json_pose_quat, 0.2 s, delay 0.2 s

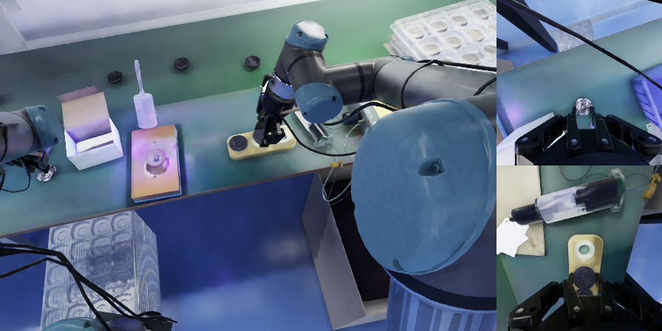R 544 90 35, -11 28 -95, -94 -34 0, 49. L 382 642 42, 12 1 -99, -4 100 0, 32. Camera 40 29 751, 49 10 -86, 13 -99 -4
{"right": {"position": [0.544, 0.090, 0.035], "rotation": [0.086, -0.810, 0.566, 0.126], "gripper": 0.049}, "left": {"position": [0.382, 0.642, 0.042], "rotation": [0.061, -0.019, 0.998, 0.002], "gripper": 0.032}}

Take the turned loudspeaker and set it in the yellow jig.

{"right": {"position": [0.544, 0.090, 0.032], "rotation": [0.057, -0.815, 0.570, 0.083], "gripper": 0.009}, "left": {"position": [0.383, 0.643, 0.035]}}
